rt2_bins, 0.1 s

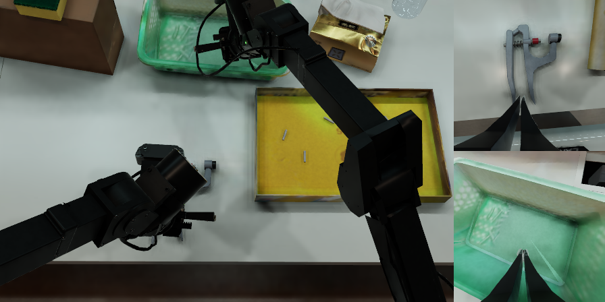R 552 -21 47, 47 22 -85, 26 -96 -11, 2. L 229 87 48, 26 -7 -96, -9 -99 5, 0. Camera 3 3 850, 39 -2 -92, 0 -100 2

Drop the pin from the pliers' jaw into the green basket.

0 128 128 127 128 128 128 255 129 127 127 128 128 129 255
